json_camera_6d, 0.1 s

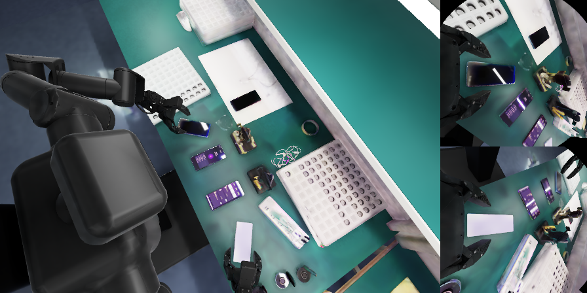R 95 424 796, 8 -29 95, 99 14 -4, 94. L -160 -110 962, 56 35 75, -17 94 -30, 93. Camera 926, 1 -30 -95
{"right": {"position": [0.095, 0.424, 0.796], "rotation": [0.118, -0.946, -0.302, 0.990, 0.135, -0.038], "gripper": 0.094}, "left": {"position": [-0.160, -0.110, 0.962], "rotation": [0.812, -0.039, -0.583, -0.173, 0.937, -0.305], "gripper": 0.093}}

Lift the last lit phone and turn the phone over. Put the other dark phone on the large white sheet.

{"right": {"position": [0.096, 0.416, 0.802], "rotation": [0.117, -0.947, -0.299, 0.990, 0.134, -0.036], "gripper": 0.093}, "left": {"position": [-0.153, -0.107, 0.966], "rotation": [0.811, -0.039, -0.584, -0.174, 0.937, -0.304], "gripper": 0.094}}
